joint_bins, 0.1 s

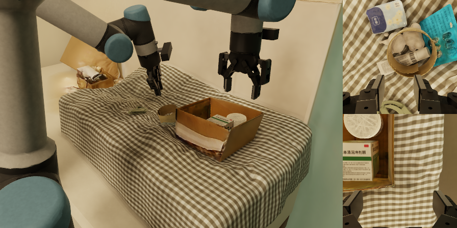R joints -194 -82 95 -102 -94 -14, 546 -234 401, -3 -7 -100, 1 -100 7, 74. L joints -204 -79 115 -141 -86 28, 570 132 286, 26 -4 -96, -76 -63 -18, 32. Camera -44 -591 699, 60 64 -48, 73 -69 0

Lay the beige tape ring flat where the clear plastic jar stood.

128 128 128 128 128 128 223 128 129 127 128 127 130 97
